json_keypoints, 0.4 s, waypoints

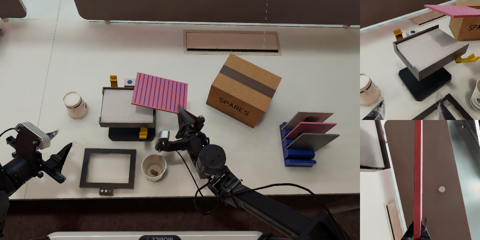R 365 -62 221, 93 37 -4, 13 -21 97, 5. L 277 229 250, 75 -54 -38, -58 -81 0, 49. Camera 8 -11 957, 41 -6 -91, -2 -100 6
{"right": {"points": [253.5, -106.5, 225.8, 363.1, -58.9, 209.1, 366.2, -64.2, 233.3]}, "left": {"points": [186.7, 294.0, 295.5, 256.8, 201.0, 250.4, 297.1, 257.3, 250.2]}}

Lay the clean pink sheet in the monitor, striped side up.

{"right": {"points": [256.9, -92.0, 218.1, 363.1, -36.6, 205.9, 363.5, -36.6, 225.9]}, "left": {"points": [186.6, 294.0, 295.4, 256.6, 200.8, 250.3, 297.3, 257.5, 250.2]}}
